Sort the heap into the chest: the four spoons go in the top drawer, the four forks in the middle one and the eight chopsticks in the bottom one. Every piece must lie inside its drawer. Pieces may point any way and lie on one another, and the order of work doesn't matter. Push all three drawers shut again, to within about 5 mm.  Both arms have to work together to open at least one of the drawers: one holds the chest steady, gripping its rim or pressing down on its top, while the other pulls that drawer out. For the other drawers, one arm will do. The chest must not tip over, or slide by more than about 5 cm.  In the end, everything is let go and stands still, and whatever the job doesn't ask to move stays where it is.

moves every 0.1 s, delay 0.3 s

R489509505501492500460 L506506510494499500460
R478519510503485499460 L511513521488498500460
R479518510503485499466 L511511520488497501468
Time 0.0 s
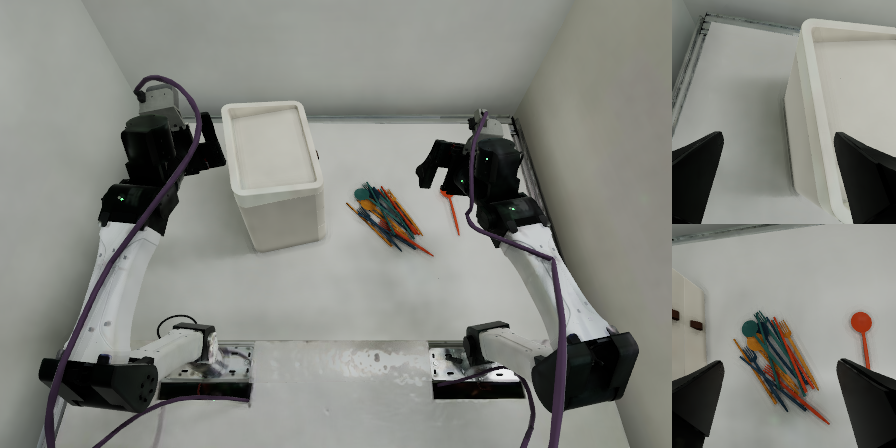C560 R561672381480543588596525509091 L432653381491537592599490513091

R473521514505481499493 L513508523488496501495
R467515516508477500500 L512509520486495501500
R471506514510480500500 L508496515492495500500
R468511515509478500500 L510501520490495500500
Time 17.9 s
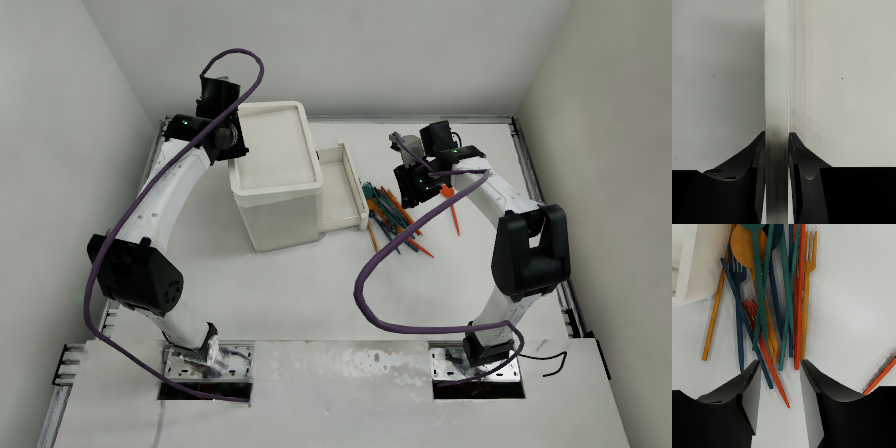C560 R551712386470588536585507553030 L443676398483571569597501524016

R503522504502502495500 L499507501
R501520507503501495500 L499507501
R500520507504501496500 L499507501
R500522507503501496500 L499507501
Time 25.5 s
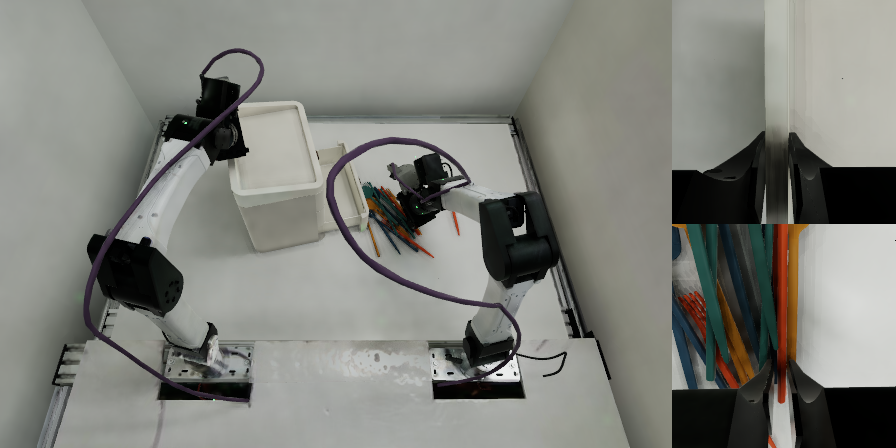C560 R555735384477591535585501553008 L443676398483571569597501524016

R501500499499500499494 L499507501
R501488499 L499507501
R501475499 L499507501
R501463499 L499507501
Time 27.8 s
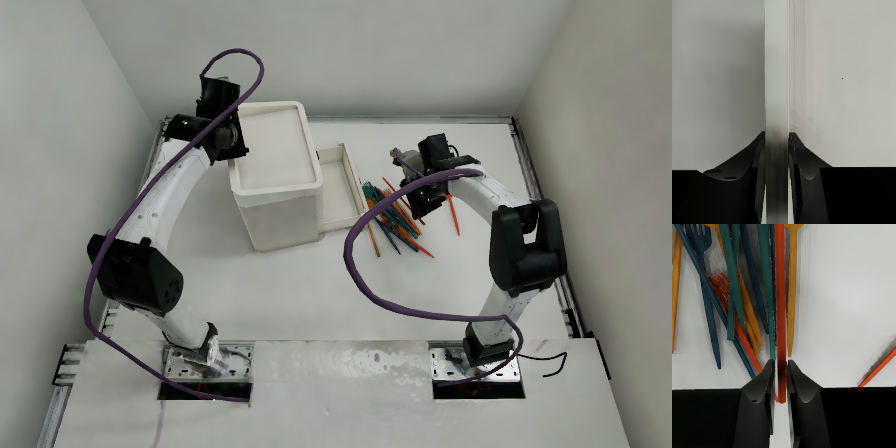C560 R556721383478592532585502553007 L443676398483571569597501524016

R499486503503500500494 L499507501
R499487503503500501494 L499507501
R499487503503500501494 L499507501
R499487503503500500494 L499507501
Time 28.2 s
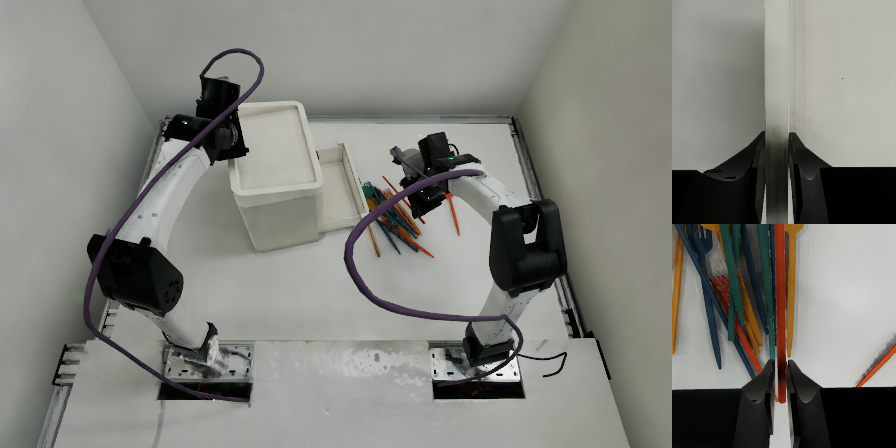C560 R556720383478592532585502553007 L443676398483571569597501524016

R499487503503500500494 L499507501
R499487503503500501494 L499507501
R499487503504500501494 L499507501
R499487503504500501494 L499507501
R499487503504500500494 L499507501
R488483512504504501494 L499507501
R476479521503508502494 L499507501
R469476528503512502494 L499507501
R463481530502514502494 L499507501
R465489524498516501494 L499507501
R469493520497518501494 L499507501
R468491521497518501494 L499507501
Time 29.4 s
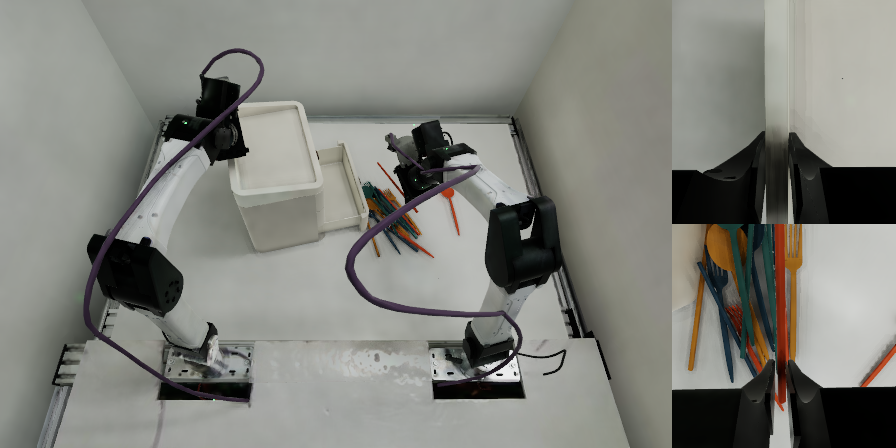C560 R549714390476590537586502550007 L443676398483571569597501524016

R466490519498518501494 L499507501
R467490517498517500494 L499507501
R464494510498515500494 L499507501
R462498503498513499494 L499507501
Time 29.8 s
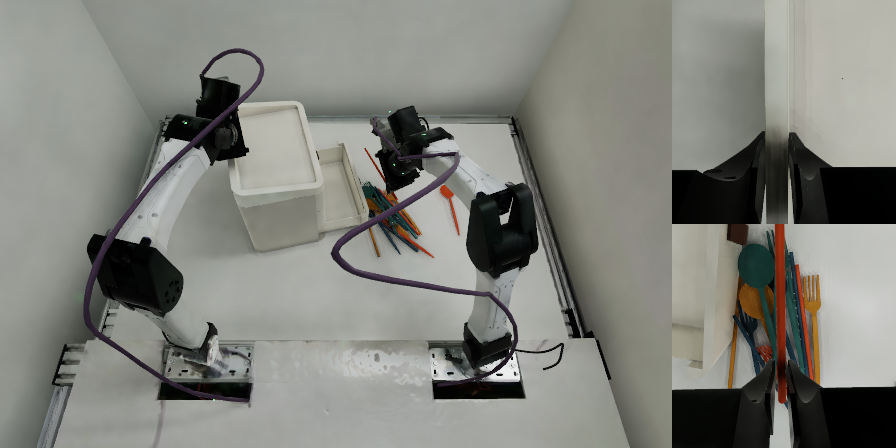C560 R538711398478589539591506540007 L443676398483571569597501524016

R465500498498511498494 L499507501
R463504494498509498494 L499507501
R463506491499508498494 L499507501
R468507491500507498494 L499507501
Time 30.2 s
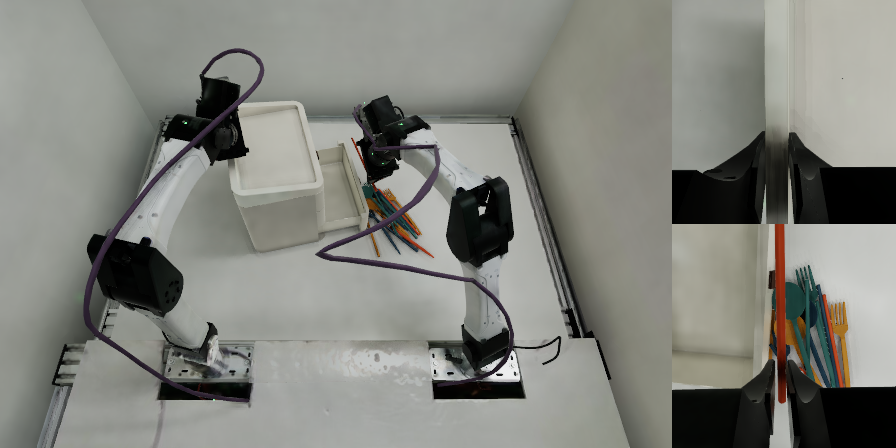C560 R525709403479589540594508532007 L443676398483571569597501524016

R476519493500507497494 L499507501
R483529496501506498494 L499507501
R491528501501506498494 L499507501
R496532503502506498494 L499507501
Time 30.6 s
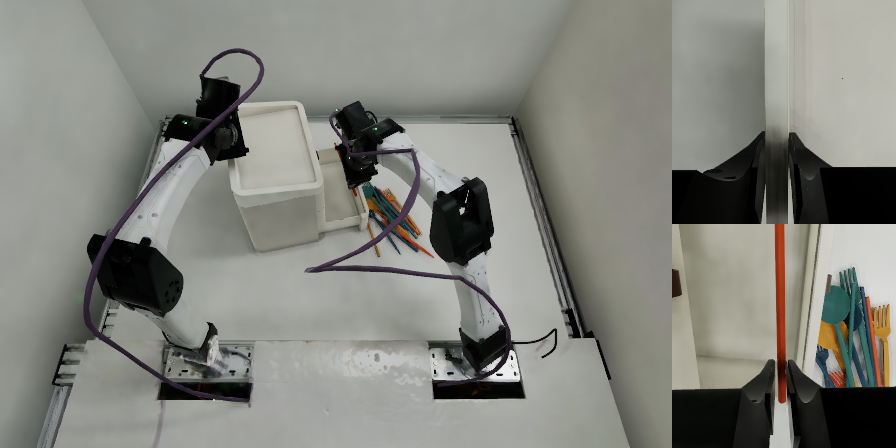C560 R513711399480590539595508530007 L443676398483571569597501524016

R497531505502505498494 L499507501
R497529505503504499494 L499507501
R496525504503504499494 L499507501
R495521504503504499494 L499507501
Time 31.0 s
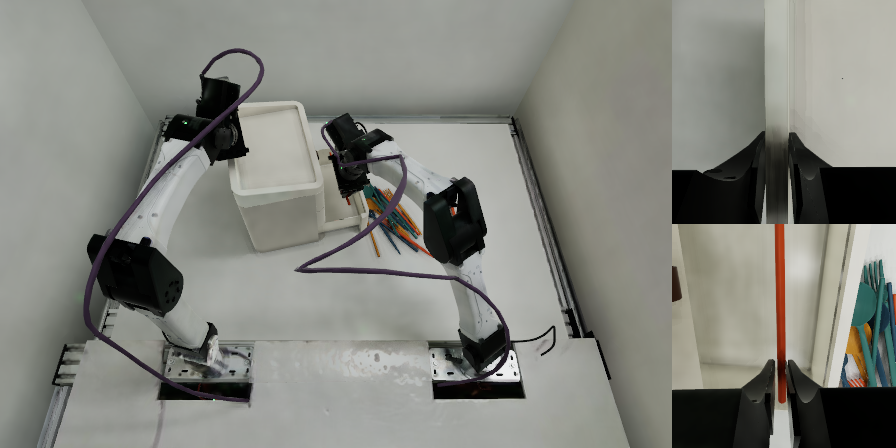C560 R510718398482591538596508528007 L443676398483571569597501524016

R495518504503504499494 L499507501
R495516503503503499494 L499507501
R497517502503503498494 L499507501
R498517501502503498494 L499507501
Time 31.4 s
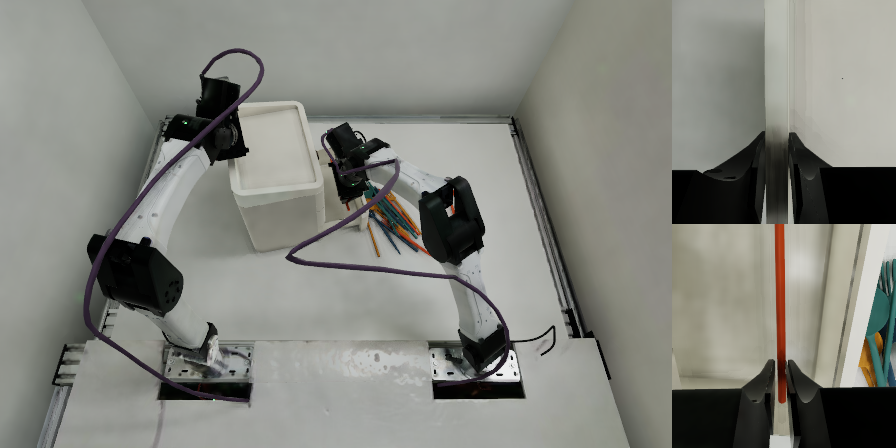C560 R510725398482591538596508527007 L443676398483571569597501524016

R498517502502503498494 L499507501
R498516501502503498494 L499507501
R499514501502503498514 L499507501
R499510501502503498511 L499507501
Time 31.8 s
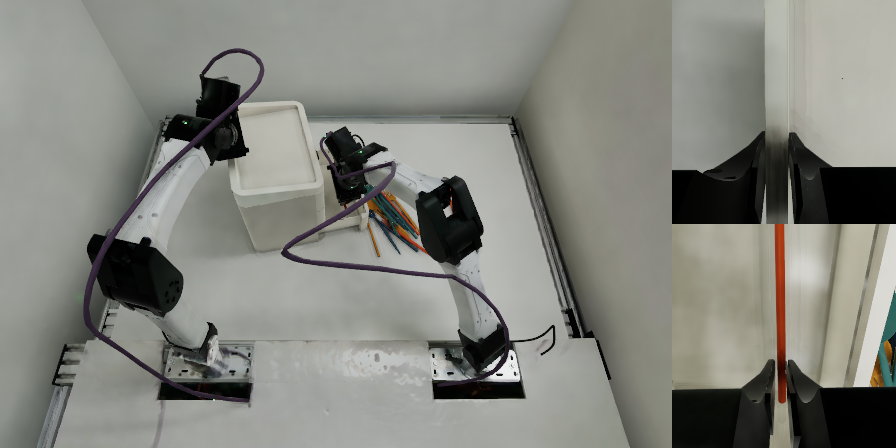C560 R509728398482590539596508527007 L443676398483571569597501524016

R499508501502504498509 L499507501
R499507501501504498500 L499507501
R500507500501503498500 L499507501
R500507500501503498500 L499507501
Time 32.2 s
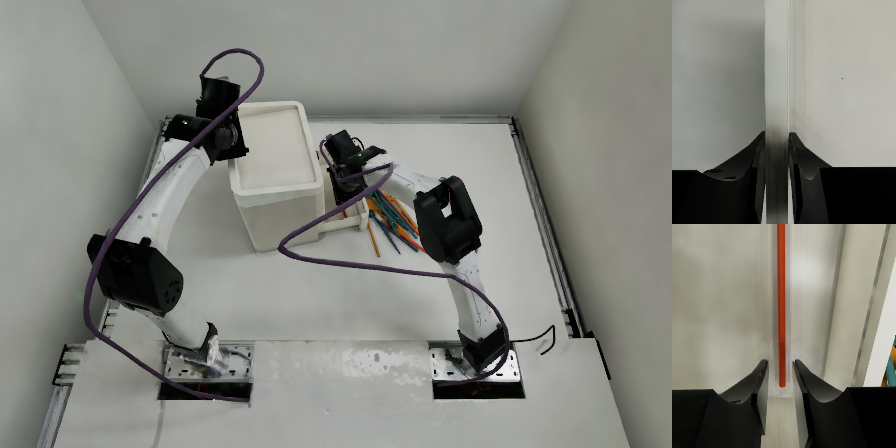C560 R509730398481590539596508527018 L443676398483571569597501524016

R500507500501503498500 L499507501
R500506500501503498500 L499507501
R500506500501503498500 L499507501
R500506500501503498500 L499507501
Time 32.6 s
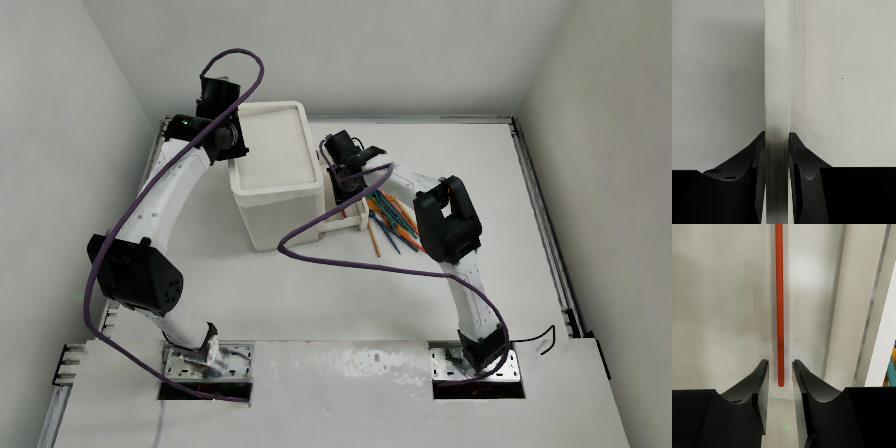C560 R509730399482590539596508527017 L443676398483571569597501524016

R500506500501503498500 L499507501
R500506500501503498500 L499507501
R500506500501503498500 L499507501
R500505500 L499507501
R501504500 L499507501
R501502500 L499507501
R501501500 L499507501
R501501500 L499507501
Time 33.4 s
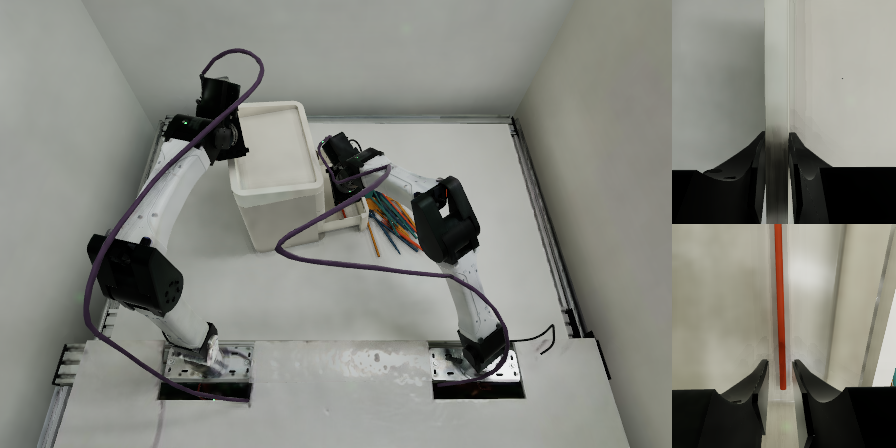C560 R508731398483590540596507525017 L443676398483571569597501524016

R501502500 L499507501
R501502500 L499507501
L499507501
R501501500 L499507501
R501502500 L499507501
R501502499 L499507501
R501501499 L499507501
L499507501
L499507501
L499507501
R503483500 L499507501
R504466501 L499507501
R506447501 L499507501
R507429504 L499507501
R520434507 L499507501
R536446506 L499507501
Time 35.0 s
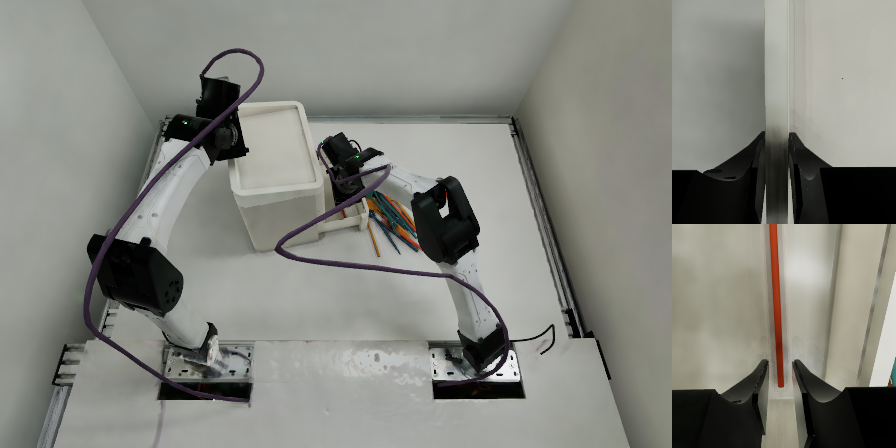C560 R509730398485591539597505524017 L443676398483571569597501524016

R545460504 L499507501
R550467507500497499500 L499507501
R548472507501494500500 L499507501
R546477505500491500500 L499507501
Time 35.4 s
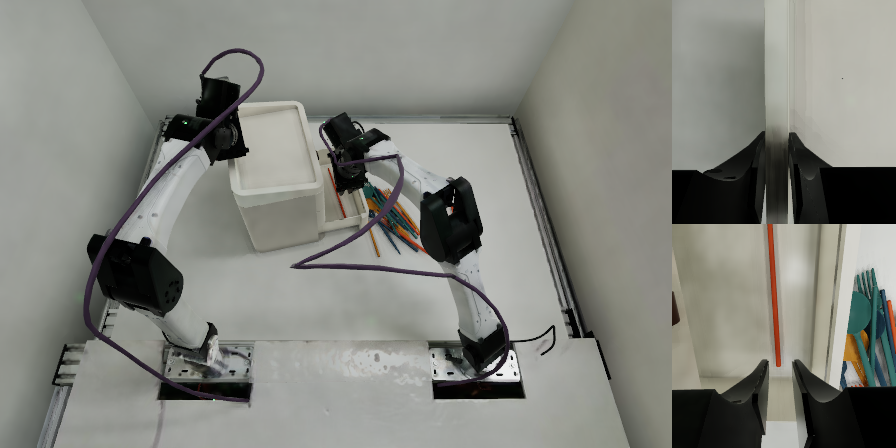C560 R512717401486590540597505523017 L443676398483571569597501524016

R536490503500487499494 L499507501
R525499503500484498494 L499507501
R515504501501483497495 L499507501
R505498502502486499500 L499507501
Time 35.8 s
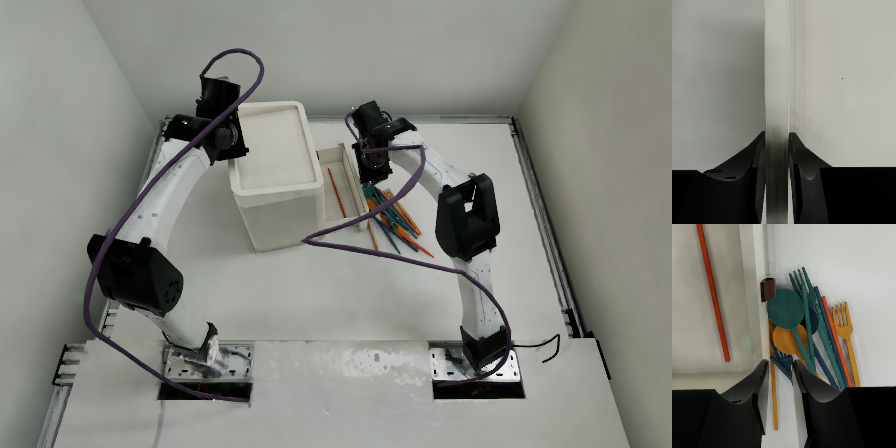C560 R527715405489591539597503522016 L443676398483571569597501524016

R500498503503489501500 L499507501
R499500503503493502500 L499507501
R499503502502494503500 L499507501
R499502502502496503500 L499507501
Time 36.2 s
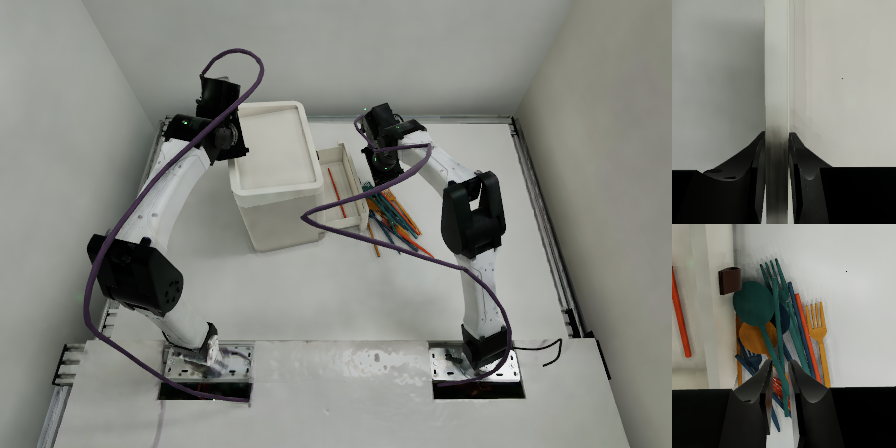C560 R534719405489593536595499532011 L443676398483571569597501524016

R498499504503496503500 L499507501
R497499504503496503500 L499507501
R498500503502496503500 L499507501
R499500503502497503500 L499507501
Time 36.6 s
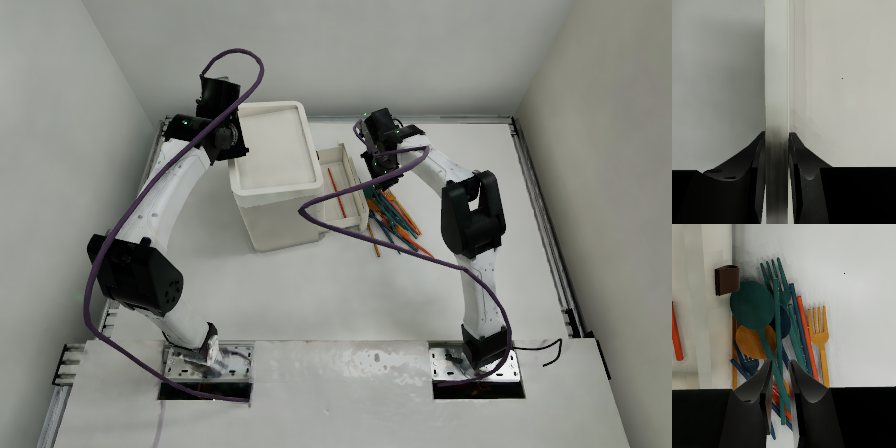C560 R534722405489593536594498534011 L443676398483571569597501524016

R499498503502497503500 L499507501
R498496502502497503500 L499507501
R499493503501497503500 L499507501
R499492502501497503500 L499507501
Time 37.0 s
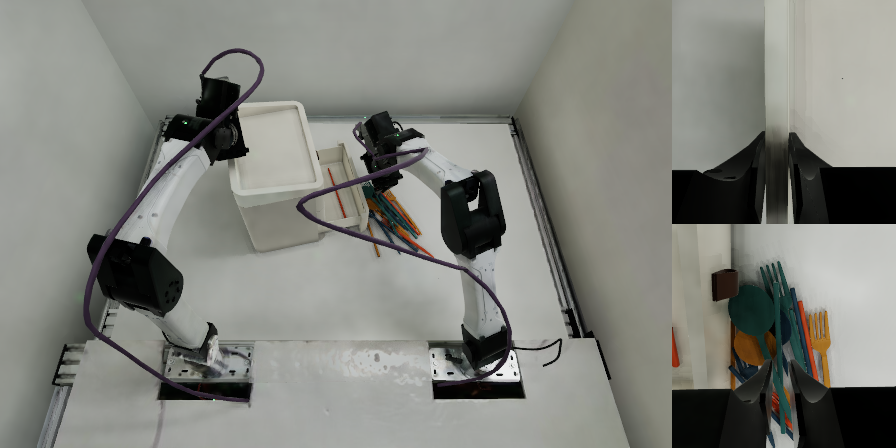C560 R534725405488592537594498535011 L443676398483571569597501524016

R499492502501497503500 L499507501
R498492502501497503500 L499507501
R498492502501497503500 L499507501
R498492502501497503500 L499507501
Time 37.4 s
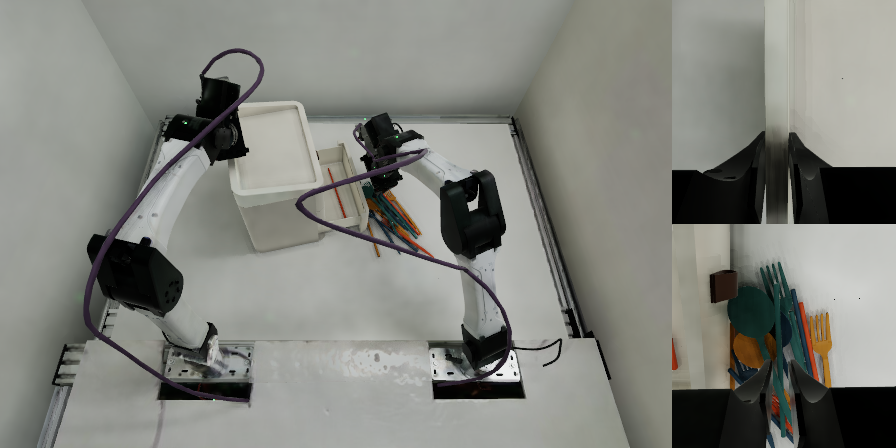C560 R534725405488592537594498535011 L443676398483571569597501524016

R498492502501497503500 L499507501
R498492502501497503500 L499507501
R498492502501497502500 L499507501
R499492502502498502500 L499507501
R500492503 L499507501
R501492503 L499507501
R501493502 L499507501
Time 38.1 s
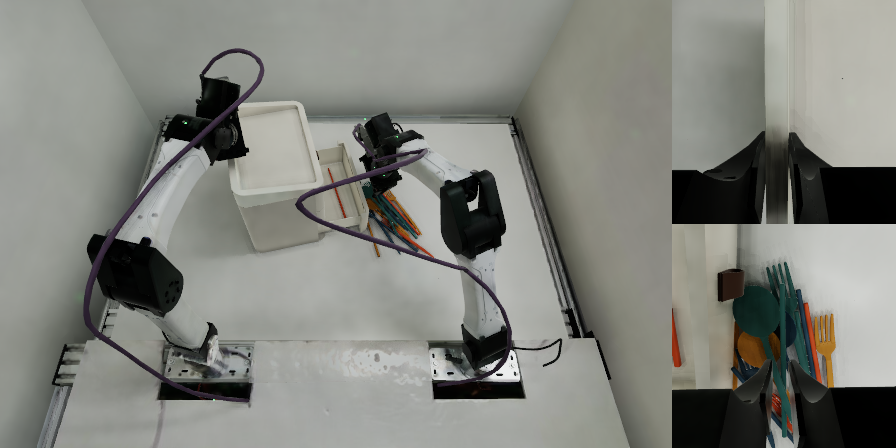C560 R533725405486592536593500537011 L443676398483571569597501524016

R502493502 L499507501
R502493501 L499507501
R502493501 L499507501
R502493501 L499507501
R502493501 L499507501
R502493501 L499507501
R502493501 L499507501
R502493501 L499507501
R502493501 L499507501
R502493500 L499507501
R501494500 L499507501
R500494500 L499507501
R499494500 L499507501
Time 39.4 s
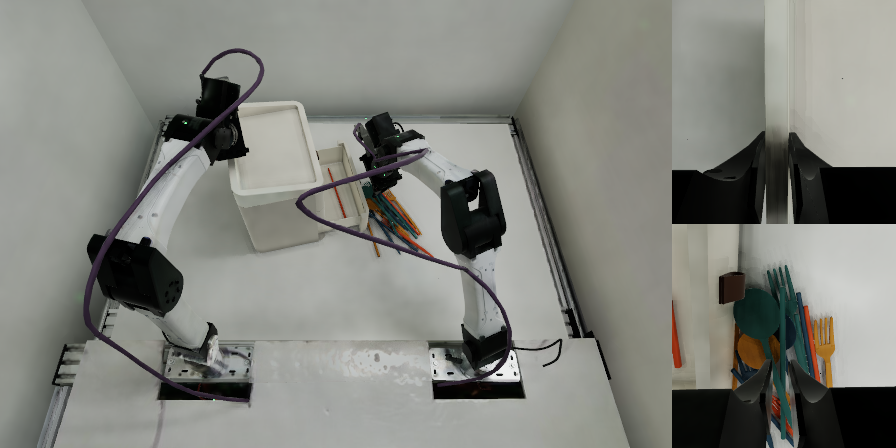C560 R533725405485592537593500538011 L443676398483571569597501524016

R499494500 L499507501
R501497500 L499507501
R502500500501501500500 L499507501
R503503500 L499507501
R503503500 L499507501
R502505501 L499507501
R501505501 L499507501
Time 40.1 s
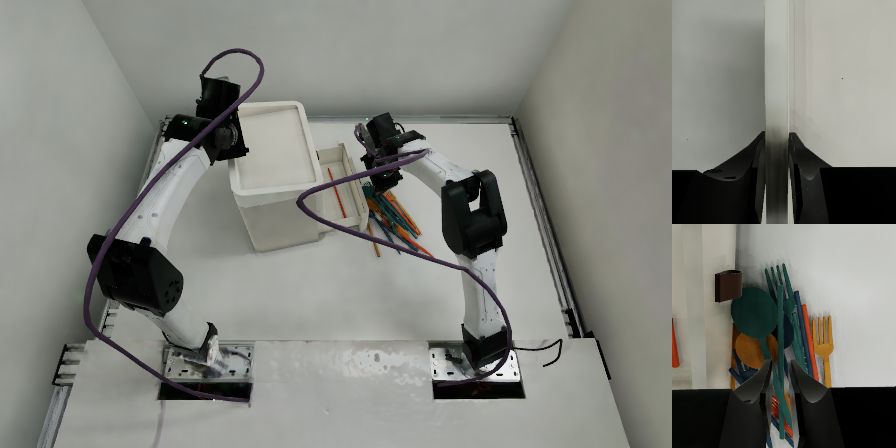C560 R533726405485592537593500537011 L443676398483571569597501524016

R500506502 L499507501
R500504501 L499507501
R500502501 L499507501
L499507501
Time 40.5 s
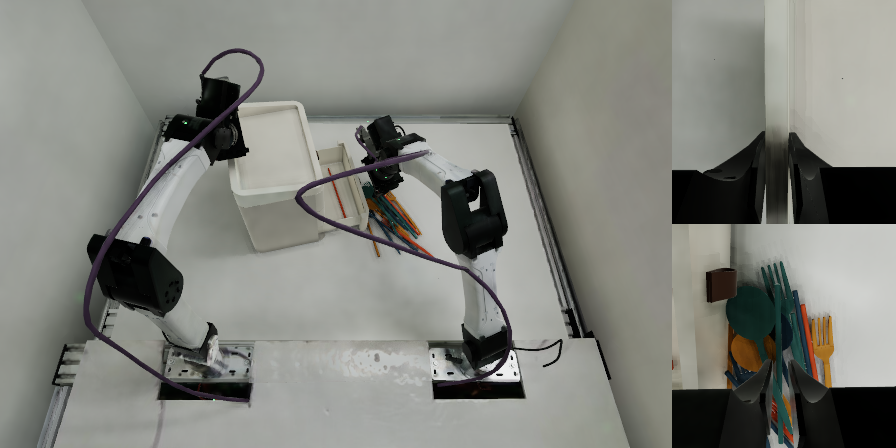C560 R534728405485592537593500537011 L443676398483571569597501524016

L499507501
L499507501
L499507501
L499507501
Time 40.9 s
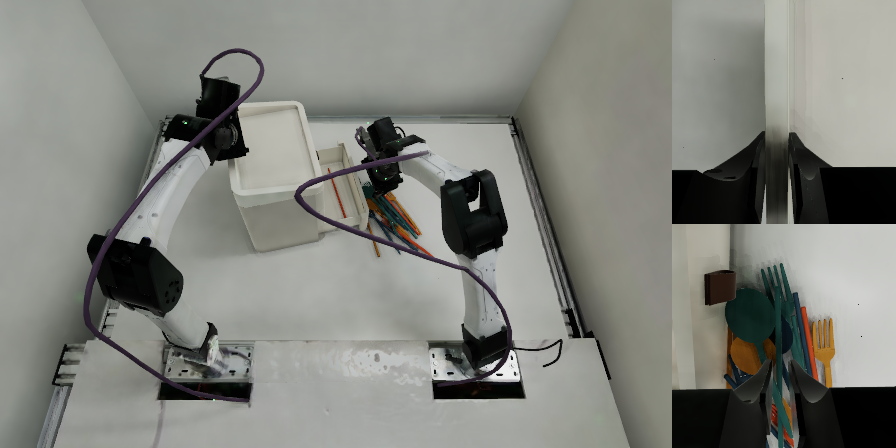C560 R534728405485592537593500537011 L443676398483571569597501524016

L499507501
L499507501
R500503500 L499507501
R500505500 L499507501
R500508500 L499507501
R500509501 L499507501
R499509501 L499507501
R499510501 L499507501
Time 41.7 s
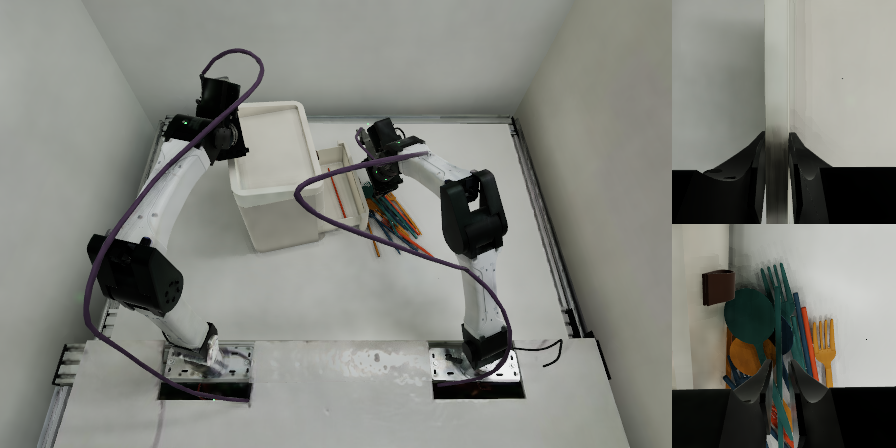C560 R534729405485592537593500537011 L443676398483571569597501524016

R500512501 L499507501
R500512500 L499507501
R500510500 L499507501
R500509500 L499507501
